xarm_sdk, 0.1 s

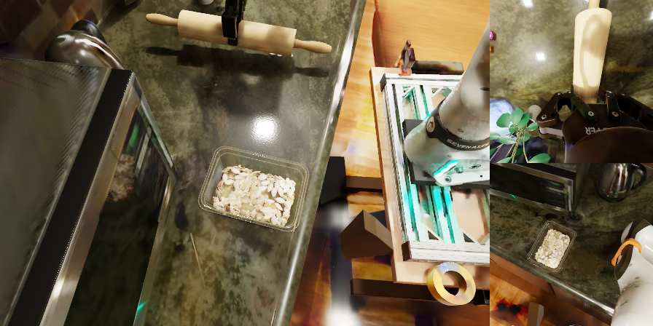R 486 -184 60, 3 -1 -100, 13 99 -1, 59. Camera 412 429 606, 5 -46 -89, -100 -8 -1
arm.set_servo_cartesian([485.8, -184.3, 59.8, -179.6, 1.8, 172.5])
arm.set_gripper_position(572)

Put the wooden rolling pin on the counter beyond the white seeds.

arm.set_servo_cartesian([526.2, -138.0, 67.7, -179.8, 2.2, 171.0])
arm.set_gripper_position(188)
